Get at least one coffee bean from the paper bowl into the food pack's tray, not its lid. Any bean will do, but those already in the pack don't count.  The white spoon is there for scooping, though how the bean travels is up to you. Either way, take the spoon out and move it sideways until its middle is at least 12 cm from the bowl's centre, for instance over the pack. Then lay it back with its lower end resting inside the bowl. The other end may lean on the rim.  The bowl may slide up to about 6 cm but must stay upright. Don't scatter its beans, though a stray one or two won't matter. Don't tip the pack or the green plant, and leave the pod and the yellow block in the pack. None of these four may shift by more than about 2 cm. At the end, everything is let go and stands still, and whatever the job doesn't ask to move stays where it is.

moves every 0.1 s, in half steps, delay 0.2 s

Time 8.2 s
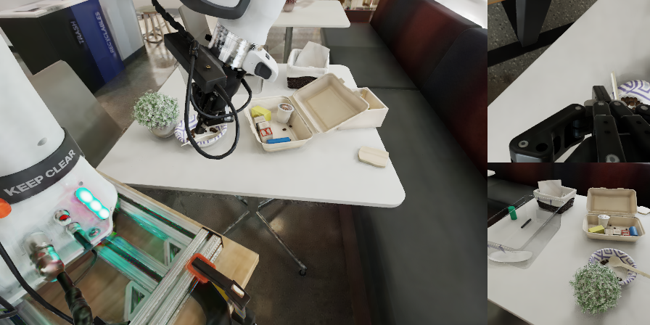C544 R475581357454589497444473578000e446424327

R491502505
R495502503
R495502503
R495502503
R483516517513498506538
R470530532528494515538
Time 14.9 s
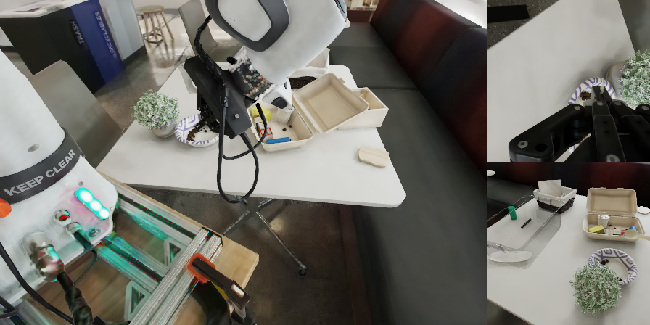C544 R474580360437573526448435555001e457428327

R539508472
R535510475
R533510475
R530510477
R531508475
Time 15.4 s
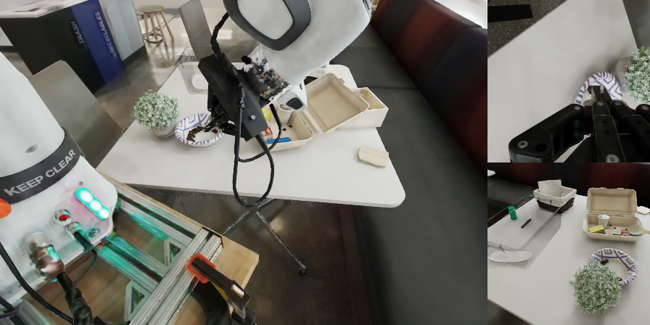C544 R480579358437573526448435555001e459429327

R528508476
R524508480
R519510481
R517510483
R515510484
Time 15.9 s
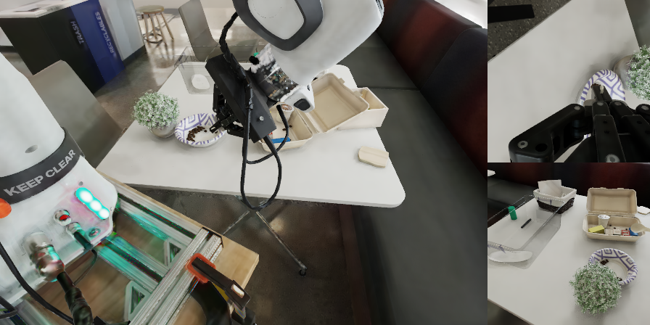C544 R482578356437573526448435556001e460429327

R515510484
R515510484
R512510486
R510508489
R505506495
hold
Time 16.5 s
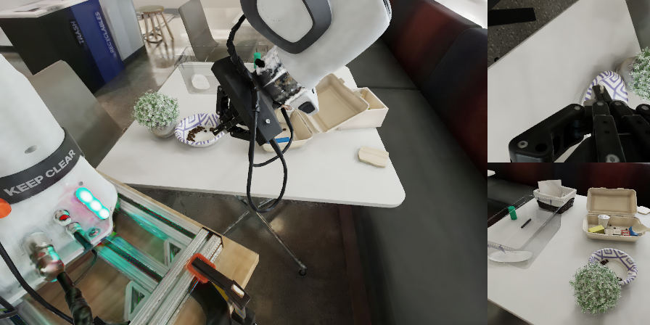C544 R484579355436572524448435556001e462430327

hold
R498496502
R497496504
R498496502
R498496502
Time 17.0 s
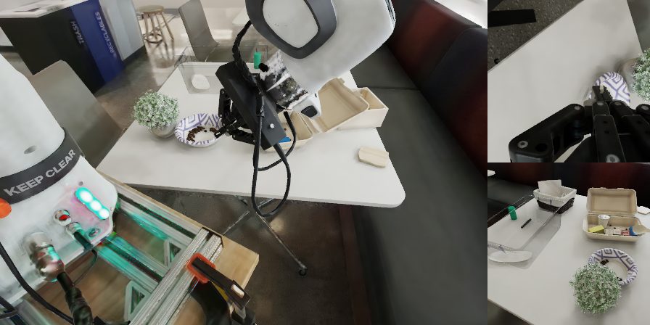C544 R485580354435572524448434555001e464431328

R498496502
R498496502
R498496502
R498496502
R498496502
R496498501
R496500501
R494500501
R496500499
R498500500
R500500500
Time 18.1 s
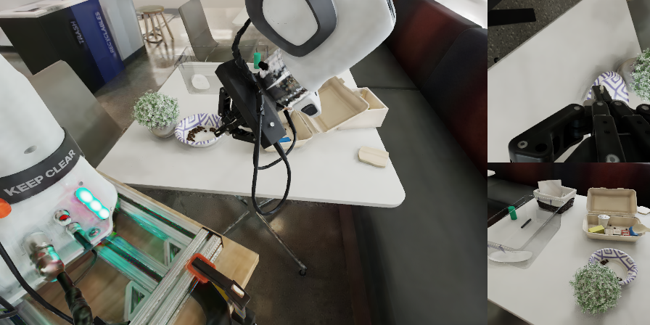C544 R485580354435572524448434555002e463431327

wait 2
R475504516
R448508530
R430510543
R421514550
R419514551
